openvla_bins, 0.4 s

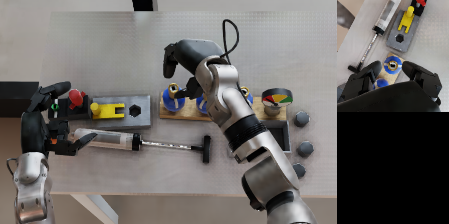R 12 -56 834, -42 53 74, -40 -84 37, 36, tips -13 59 129, -13 105 126, -47 42 59. L -164 -6 778, 87 -45 18, -49 -80 35, 96, tips 17 29 123, 16 142 132, 45 42 56. Camera 865, -3 -39 -92

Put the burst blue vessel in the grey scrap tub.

128 129 129 128 128 128 112 128 128 128 128 128 128 128 128 128 128 128 128 128 128 128 255 128 128 128 128 128 128 128 128 128
